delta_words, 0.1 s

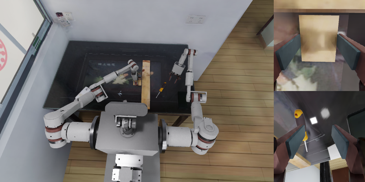R 326 1148 701, -14 97 -22, 84 0 -54, 47. L 3 1245 742, 17 99 0, -4 0 -100, 60. Camera 1260, 0 89 46, 100 0 0

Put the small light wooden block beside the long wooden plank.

R left 5 tipaway 0 open 1 L close 9
